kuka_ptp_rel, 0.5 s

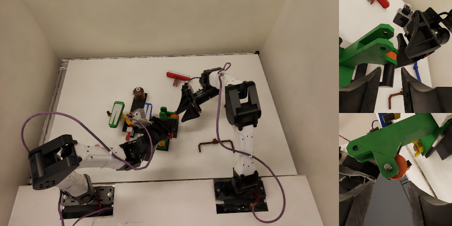R joints 12 128 94 -76 -69 -8, 298 -82 128, -32 88 -33, -11 -39 -91, 54. L joints -67 88 34 37 -47 -63, 255 -22 151, 93 -31 -20, -6 -66 75, 32. Camera -169 -24 945, 51 -1 -86, -4 -100 -1

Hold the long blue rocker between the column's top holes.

R: PTP_REL {A1 -1.58, A2 1.24, A3 2.61, A4 -5.38, A5 0.48, A6 -4.59}
R: GRIP(54.7)
L: PTP_REL {A1 -2.99, A2 -3.56, A3 -1.52, A4 -3.28, A5 -2.90, A6 -1.71}
L: GRIP(31.9)
